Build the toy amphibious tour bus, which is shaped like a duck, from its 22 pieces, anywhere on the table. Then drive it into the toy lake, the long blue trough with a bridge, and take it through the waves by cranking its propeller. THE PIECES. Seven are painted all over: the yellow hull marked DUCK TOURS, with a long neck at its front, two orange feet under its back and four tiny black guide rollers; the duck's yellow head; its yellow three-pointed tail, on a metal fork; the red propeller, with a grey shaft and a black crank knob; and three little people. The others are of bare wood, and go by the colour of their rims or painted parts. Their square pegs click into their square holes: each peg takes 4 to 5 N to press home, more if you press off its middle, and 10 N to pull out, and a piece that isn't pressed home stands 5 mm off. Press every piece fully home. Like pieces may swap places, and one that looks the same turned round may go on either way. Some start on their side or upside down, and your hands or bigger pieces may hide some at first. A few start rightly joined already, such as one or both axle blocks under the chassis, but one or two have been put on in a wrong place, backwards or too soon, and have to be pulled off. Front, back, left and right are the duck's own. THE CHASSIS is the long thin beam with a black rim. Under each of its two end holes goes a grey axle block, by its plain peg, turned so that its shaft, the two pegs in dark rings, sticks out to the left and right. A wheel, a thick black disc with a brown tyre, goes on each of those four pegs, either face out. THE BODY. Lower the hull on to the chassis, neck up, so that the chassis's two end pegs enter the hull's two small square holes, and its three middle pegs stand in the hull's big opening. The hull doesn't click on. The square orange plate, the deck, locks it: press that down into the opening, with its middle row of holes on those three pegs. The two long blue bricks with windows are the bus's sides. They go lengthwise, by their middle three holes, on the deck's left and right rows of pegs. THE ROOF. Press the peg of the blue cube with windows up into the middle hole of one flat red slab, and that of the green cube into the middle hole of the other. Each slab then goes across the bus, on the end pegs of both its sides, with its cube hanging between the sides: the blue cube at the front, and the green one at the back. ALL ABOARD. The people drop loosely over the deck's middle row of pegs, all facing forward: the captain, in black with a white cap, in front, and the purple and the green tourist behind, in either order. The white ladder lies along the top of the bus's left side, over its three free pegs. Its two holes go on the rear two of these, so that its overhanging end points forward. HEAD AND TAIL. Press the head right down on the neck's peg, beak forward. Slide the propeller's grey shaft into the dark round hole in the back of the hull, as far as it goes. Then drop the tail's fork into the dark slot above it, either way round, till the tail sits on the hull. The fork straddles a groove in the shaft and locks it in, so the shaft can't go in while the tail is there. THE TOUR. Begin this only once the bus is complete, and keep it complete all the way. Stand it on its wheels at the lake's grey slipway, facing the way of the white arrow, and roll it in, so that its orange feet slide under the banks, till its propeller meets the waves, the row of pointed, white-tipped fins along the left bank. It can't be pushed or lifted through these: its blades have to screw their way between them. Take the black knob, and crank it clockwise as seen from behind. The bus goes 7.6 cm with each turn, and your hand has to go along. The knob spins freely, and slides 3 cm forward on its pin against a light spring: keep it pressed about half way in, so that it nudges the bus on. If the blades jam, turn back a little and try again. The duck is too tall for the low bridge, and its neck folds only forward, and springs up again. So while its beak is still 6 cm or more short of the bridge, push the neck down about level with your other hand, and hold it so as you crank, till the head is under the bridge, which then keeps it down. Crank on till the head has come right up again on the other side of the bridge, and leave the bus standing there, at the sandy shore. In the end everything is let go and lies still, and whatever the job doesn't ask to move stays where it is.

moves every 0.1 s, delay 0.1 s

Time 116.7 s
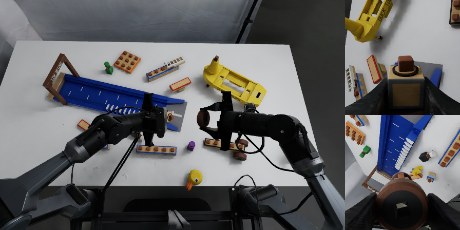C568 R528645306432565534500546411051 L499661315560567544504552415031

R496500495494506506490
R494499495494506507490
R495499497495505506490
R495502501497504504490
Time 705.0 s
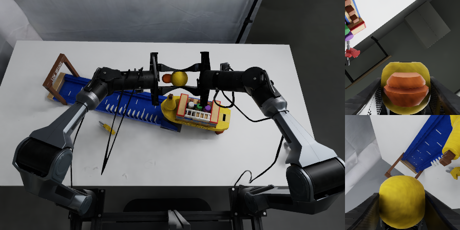C568 R514644341422552535503559420045 L509645345593529523498443582046

L500501500499500500515
L500501500499500500512
R505502503
R506504504
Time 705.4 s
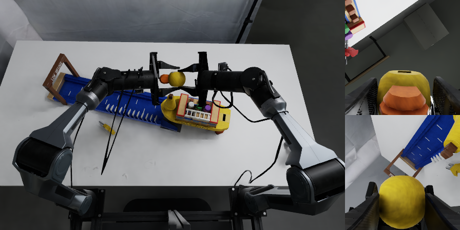C568 R512643339421551534504560420045 L508645345593530524496446584059

R505504503 L500500499503501501500
R505504503 L495499497
R505504503 L489497496
R505504503 L480495493
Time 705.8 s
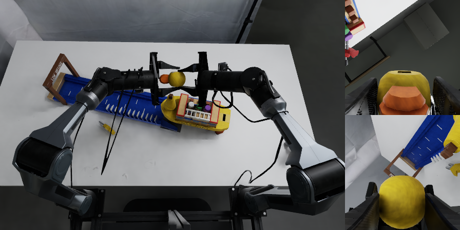C568 R512643339421551534504560420045 L508645345592530524496445583059

R505504503 L473491490
R503506502496502501490 L472487484504503502500
R502508501492503501490 L474484480507503504500
R499511500485505503490 L480479474512503507500
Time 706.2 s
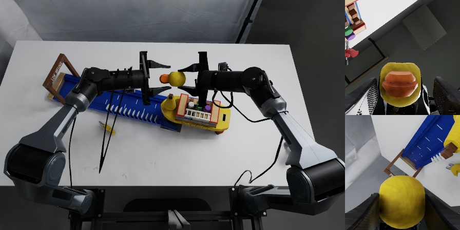C568 R512643339421551534504560420045 L500642344592530526496443582059

R497514499480507503490 L485476471516503510500
R495518499477508502490 L486475469519503512500
R494520498475508502490 L485478469520501513500
R494521497475508502490 L483485468519500514500
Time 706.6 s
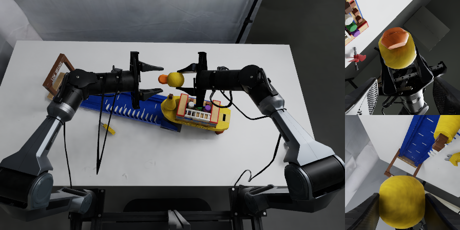C568 R510644339421553530495544410045 L495633336590534529504429571059

R494521497475509501490 L482490467519499515500
R495521497475509500490 L479500467518498516500
R496521498477509500490 L478507468516498516500
R498518499482507499490 L483509477512498513500
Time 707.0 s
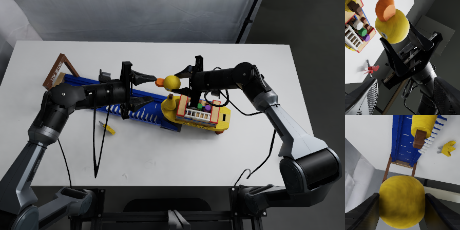C568 R508647337422558523486520403045 L489629325583541537515418556059

R499518500487505498490 L485511482509499511500
R500518500490504498490 L487512485508499509500
R500519500492503498490 L487512486507499509500
R501518500493503499490 L489510488506499508500
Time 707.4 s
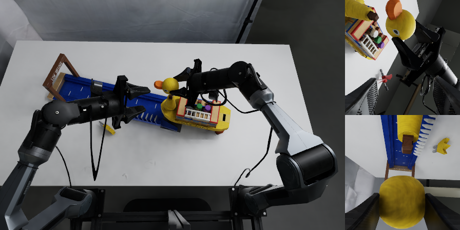C568 R506650336423560520481508402045 L484631318578546542524416549059

R501518500493503499490 L491508490505499507500
R502518501494503498490 L493507492504499505500
R502518501495502499490 L494507493504500504500
R502518501496502499490 L494507493503500504500
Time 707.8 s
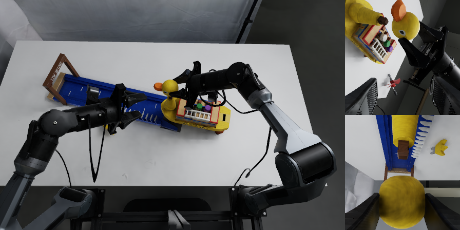C568 R506652336423561518480504402045 L482634315575549544529416545059

R502518502496502499490 L494507493504500504500
R502517503497502499490 L493506494504500504500
R502514504498502499490 L495505496503500504500
R503513504498502499490 L497503498503500503500
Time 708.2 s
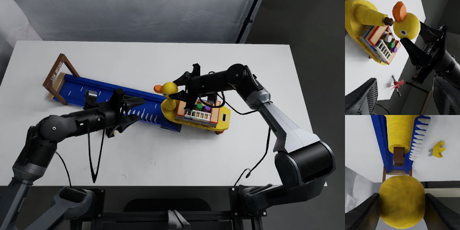C568 R506654335423562517480502402045 L480635313573551545531416544059

R503511504498502499490 L498502499
R503511504498502498490 L499501499
R503511504498502498490 L499501499
R503511504498502499490 L499501498
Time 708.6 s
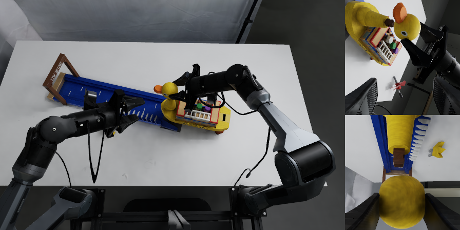C568 R506654335423562517480502402045 L480636313573551546532416543059

R503511504498502499490 L499501498
R503511504498502498490 L499501499
R503511504498502498490 L498501499
R503511504498502499490 L498501499
R503511504498502499490 L498501499
R503511504498502498490 L498501499
R503511504498503499490 L498501499
R503510504498503499490 L498501499
R503510504498502499490 L498501499
R503510504498502499490 L499501499
R503510504498502499490
R503510504498502499490
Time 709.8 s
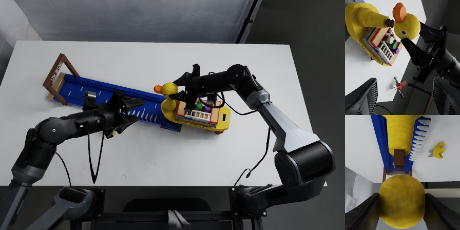C568 R506655335423562517480502402045 L480636313572551546533416542059

R503510504498502499490
R503510504498502499490
R502508503
R501505502
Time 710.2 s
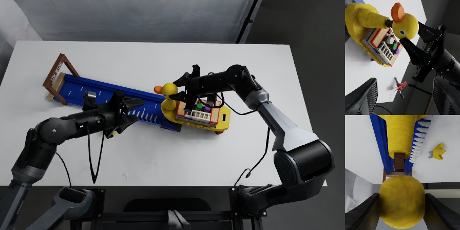C568 R506656335424562517480501402045 L480636313572551546533415542059

R501503501
R501502501
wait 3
R500498501
R500495502
R500496502499501499490
R499498502
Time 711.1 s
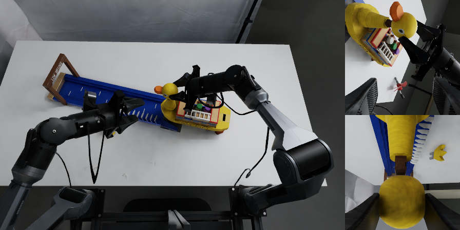C568 R506656336424563517479501402045 L480636313572551546533415542059

R500502501
R500504501
R500503501
hold
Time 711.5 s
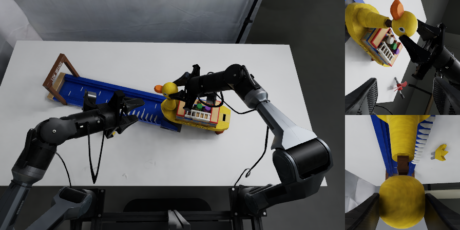C568 R506657337424563517478500402045 L480636313572551546533415542059

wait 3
R500500499501499499490
R500501499501498498490
R500502499
R500502499
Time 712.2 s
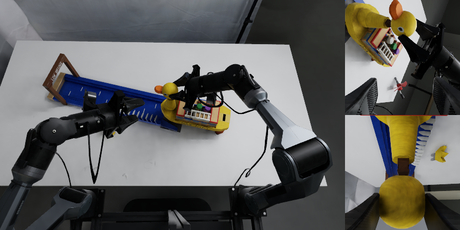C568 R506658337425564517478500402045 L480636313572551546533415542059

R499502499
R499503499
R499504499
R500504499
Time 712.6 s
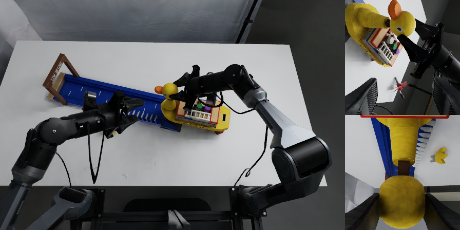C568 R506658337425564517479501402045 L480636313572551546533415542059

R500505499
R500506499
R500506499
R500505500
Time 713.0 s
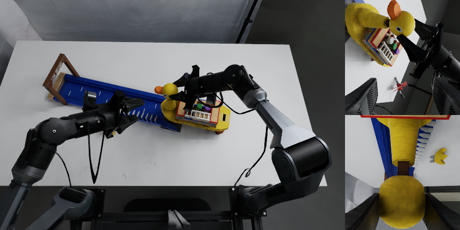C568 R506658337425564517480502402045 L480636313572551546533415542059

R500503499
R500502498
R498501499
R498501501
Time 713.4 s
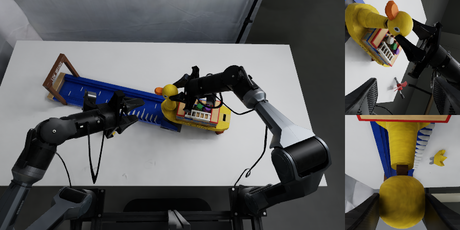C568 R506659336425564516480501402045 L480636313572551546533415542059

R499500502
R501500503
R502499502
R503498500
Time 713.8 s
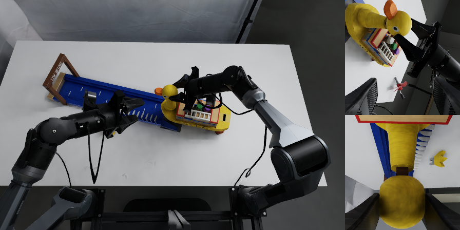C568 R506660336425565516480501402045 L480636313572551546533415542059

R501497498
R499497497
R499498498
R500498500
R501502501
R501505501
R500505501
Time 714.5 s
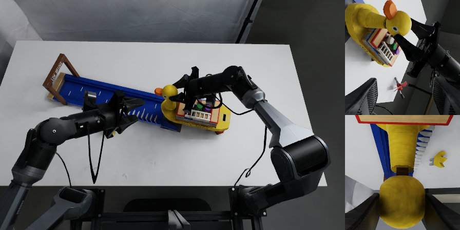C568 R506660336426565516480501402045 L480636313572551546533415542059

R500505500
R501507500
R501511500499501499490
R503514499498500498490
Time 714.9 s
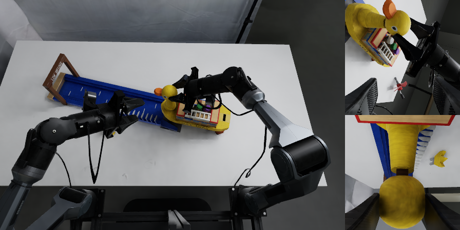C568 R506661336425564516480502402045 L480636313572551546533415542059

R504518498498500497490
R505520498498499496490
R505523497497499495490
R507526496496499494490
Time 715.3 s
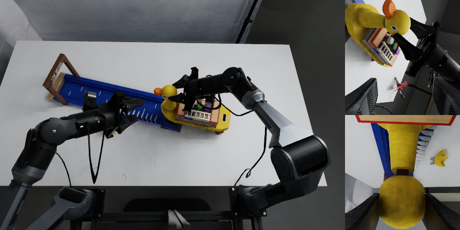C568 R506661337425563517480502402045 L480636313572551546533415542059

R507529495495498493490
R507529495496498493490
R508532495495498493490
R509534494495498492490
R509537493494498492490
R510539493494497491490
R510539493494497491490
R510539493494497491490
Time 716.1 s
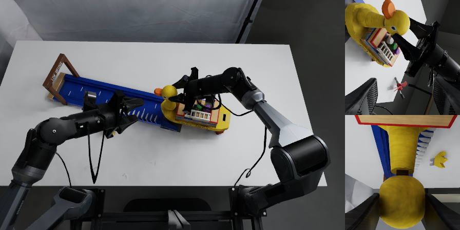C568 R506662336425565516481502402045 L480636313572551547533415542059

R509534493494498492490
R509532493495498493490
R509532493495498493490
R508530493495498493490
R508529494495498494490
R508529494495498494490
R508529494495498494490
R508529494495498494490
R508529494495498494490
R508529494495498494490
R508529494495498494490
R508529494495498494490
R508529494495498494490
R506520496496499496490
R503511498498500499490
R502505499498501500490
R500499500499502502490
R501500500499502501524
R501501500499501501524
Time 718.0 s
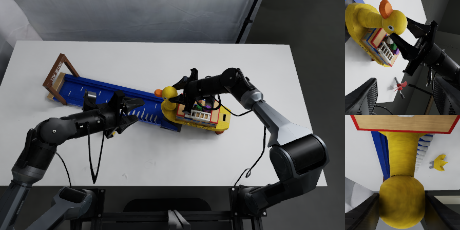C568 R506663336426565516481502402046 L480636313572551547533415542059

R501501499499501500519
hold
hold
hold
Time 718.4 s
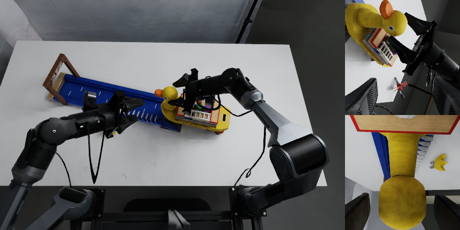C568 R506663337426565516480502402067 L480636313572551547533415542059

hold
R506496498
R510491497
R518483496
R524478494501500500500
R531474497504500499500
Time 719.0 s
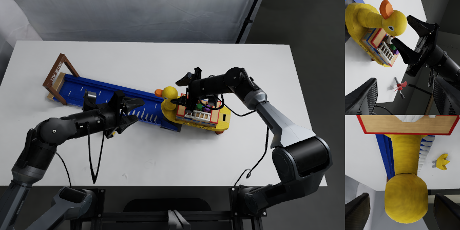C568 R509661337426565518478502402067 L480636313572551547533415542059

R536472502506502498500
R540477508508504496500
R541481512509505495500
R541484514510505494500
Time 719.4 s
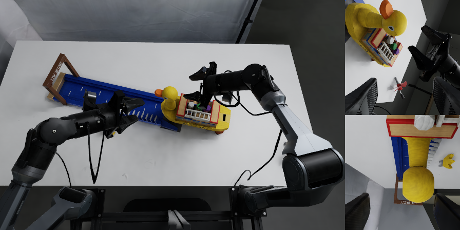C568 R521654339428565525473508404067 L480636313572551547533415542059

R528489509508502495500
R528491507507503495495
R534493508507504494495
R542493510508506492500
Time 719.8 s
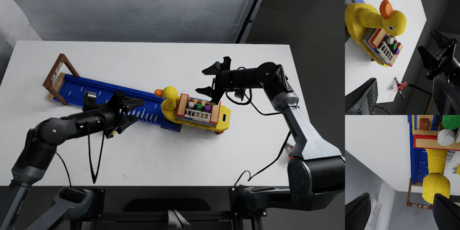C568 R531652343433566534468516407064 L480636313572551547533415542059

R532496506506504493500
R533498504506504493500
R538499504506505492500
R545499506507507491500
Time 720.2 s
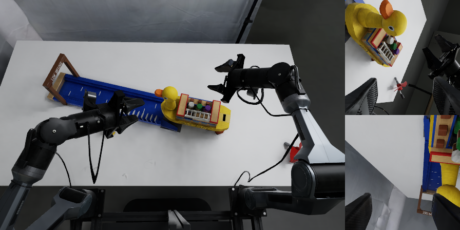C568 R542651345440568542463523410063 L480636313572551547533415542059

R535498505505505492500
R535499503505505492494
R539500501504505491494
R545501500505507490500
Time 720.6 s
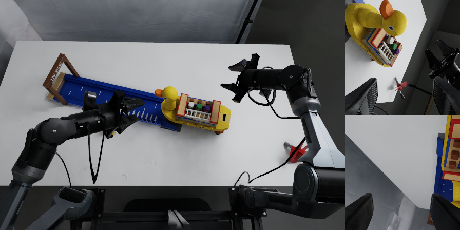C568 R554652347448570548459529414059 L480636313572551547533415542059

R535500500504505492500
R535501498504505492500
R538502496503505491500
R544502494503506489500
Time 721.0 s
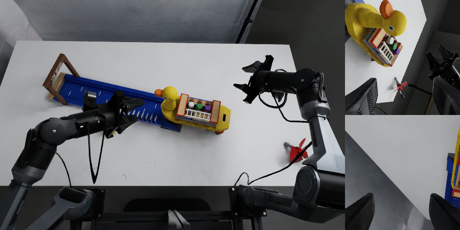C568 R566653347457572554455535418057 L480636313572551547533415542059

R534501496503505491500
R534502494502505491493
R538503491502505491493
R544505489501506490500
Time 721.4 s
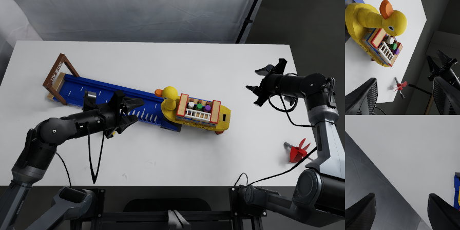C568 R575654346466575557453539421054 L480636313572551547533415542059

R533503491501504491500
R532503489500504491500
R536505486500505490500
R542506483499506489500
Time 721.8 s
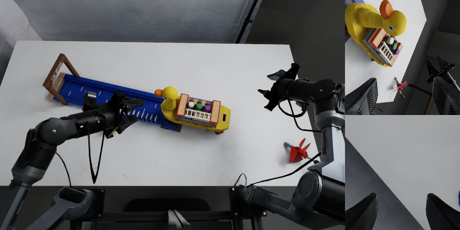C568 R588657342477577559450543424051 L480636313572551547533415542059

R532504487500504491500
R531505485499504492495
R533506482498505491495
R538508478498506490500
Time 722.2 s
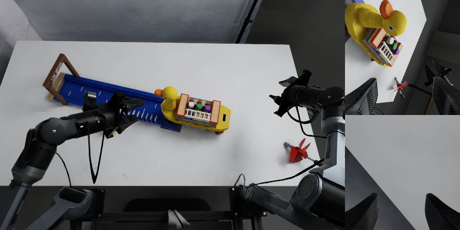C568 R598659338486580559448545427047 L480636313572551547533415542059

R529505483498504491500
R528506481498504492500
R530508477497504492500
R535510472496505491500
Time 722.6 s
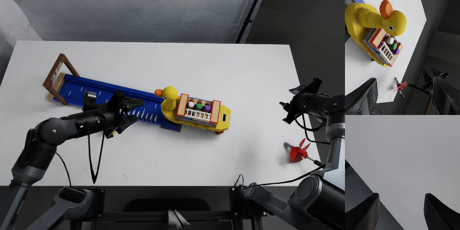C568 R608662332496582557446546429046 L480636313572551547533415542059

R527507479496503492500
R524507477496503492500
R525509473495504492500
R529512468494505492500
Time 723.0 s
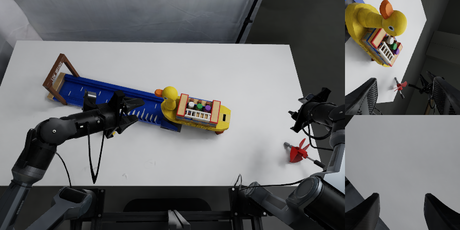C568 R616666324504585553445546430046 L480636313572551547533415542059

R523508476496503493500
R520509474495503493500
R520511470494503494500
R523513465493504494500
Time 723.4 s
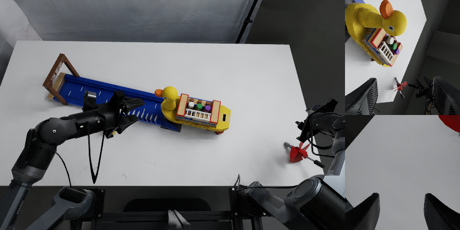C568 R623670316511587547443545431046 L480636313572551547533415542059

R518509473494502494500
R515510472494502495500
R514513468493502495500
R514516463492503496500
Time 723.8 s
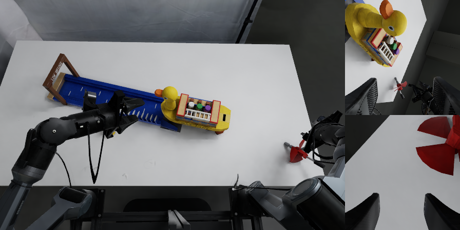C568 R628675306516590540441542431046 L480636313572551547533415542059

R511511472493502496500
R508510475494501497500
R505510477494501498500
R504510477495501498500
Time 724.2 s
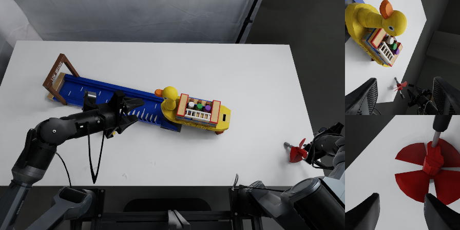C568 R631679297519593533439537430046 L480636313572551547533415542059

R503509480495500498500
R504507484496500498500
R504503489497499498500
R503503491497499498500
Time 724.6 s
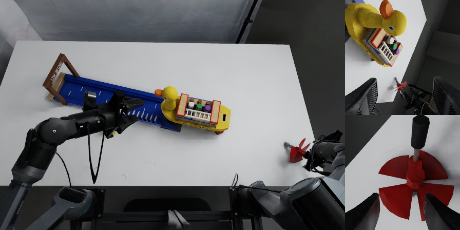C568 R631683292519594529437534430046 L480636313572551547533415542059

R501503492497499499500
R500504491
R500504491
R500505490498499499500
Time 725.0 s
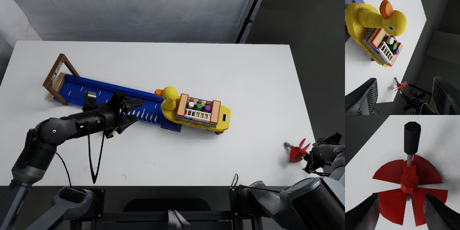C568 R631684289518595526436532430046 L480636313572551547533415542059

R501503492498499499500
R502501495
R502499497
R502499498
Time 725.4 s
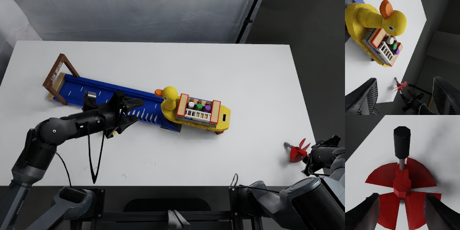C568 R631686288518595525436531430046 L480636313572551547533415542059

R502499498
R502499498
R502499498
R502499498
R502499498
R501499499
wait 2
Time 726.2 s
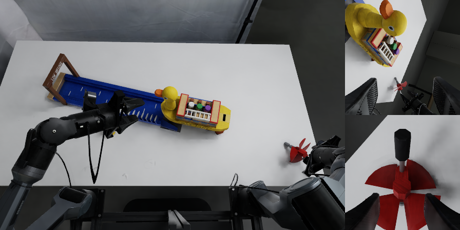C568 R631686287519595525437531429046 L480636313572551547533415542059

hold
R501504501
R502509503
R503516506
R503522508
R503524508
